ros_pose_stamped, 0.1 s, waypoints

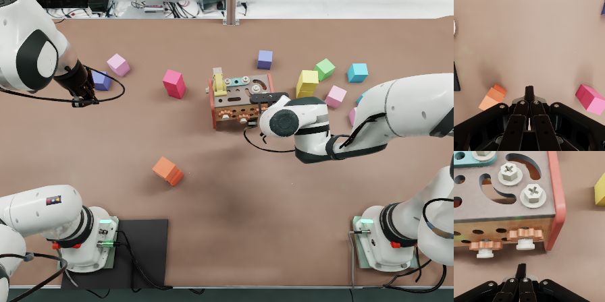R 367 -104 124, 45 3 -89, 7 -100 0, 1. L 330 422 341, 0 0 -100, 100 1 0, 1. Camera -87 27 1040, 35 0 -94, 0 -100 0
right_pose: {position: {x: 0.3669, y: -0.1043, z: 0.1244}, orientation: {x: -0.972, y: -0.033, z: -0.234, w: 0.007}}
right_gripper: {position: 0.0006}
left_pose: {position: {x: 0.3301, y: 0.4219, z: 0.3413}, orientation: {x: -0.703, y: -0.712, z: 0.000, w: 0.001}}
left_gripper: {position: 0.0007}

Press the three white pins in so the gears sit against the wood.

right_pose: {position: {x: 0.3779, y: -0.1083, z: 0.1203}, orientation: {x: -0.972, y: -0.046, z: -0.229, w: 0.012}}
right_gripper: {position: 0.0001}
left_pose: {position: {x: 0.3307, y: 0.4222, z: 0.3406}, orientation: {x: -0.702, y: -0.712, z: 0.002, w: 0.002}}
left_gripper: {position: 0.0000}
